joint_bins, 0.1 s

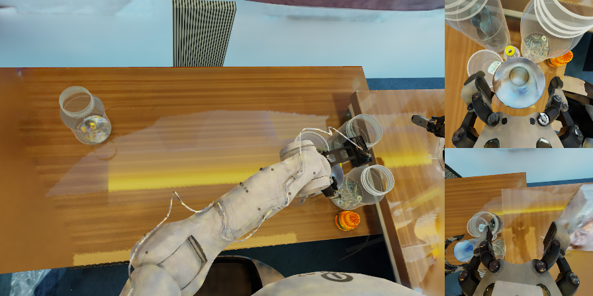R joints -64 8 57 -112 6 19 28, 467 -446 260, 71 0 -70, 0 -100 0, 111. L joints 49 -98 -32 -74 64 -17 -57, 365 -219 113, 17 -62 -77, -97 -26 0, 115. Camera 153 186 873, 35 -15 -93, -5 -99 14

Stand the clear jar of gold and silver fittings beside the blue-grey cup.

128 128 128 128 128 128 128 238 129 131 127 122 127 128 124 246
